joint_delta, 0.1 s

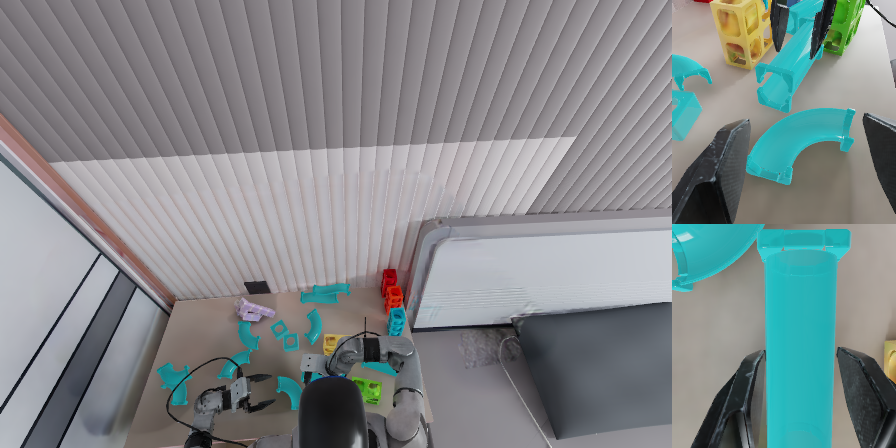R joints -73 -26 67 -12 88 69 -19, 206 40 54, 7 37 -93, 98 -21 -1, 38. L joints 11 72 -13 14 -55 -34 -79, 176 193 95, 19 -93 -31, -98 -20 0, 59. Camera -47 -11 1051, 66 -4 -75, -10 -99 -3

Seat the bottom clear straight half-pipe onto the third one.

R512506517507469488509462 L500500500500500500500501
